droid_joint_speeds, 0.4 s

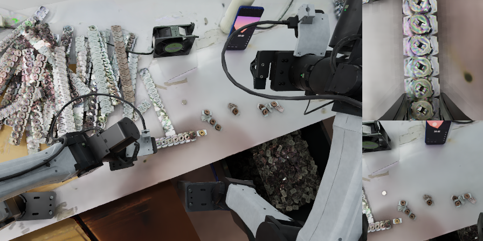R joints -12 76 98 -83 -6 -12, 275 -318 320, 50 0 -87, 3 -100 2, 98. L joints -61 93 40 -10 8 17, 145 -27 15, 10 -46 -88, -98 -19 -2, 30. Camera 73 -45 756, 20 -16 -97, -4 -99 16

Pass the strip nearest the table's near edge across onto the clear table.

[0.00, 0.00, 0.00, 0.00, 0.00, 0.00, 0.02, 0.00, -0.01, 0.00, 0.01, 0.01, -0.01, 1.00]
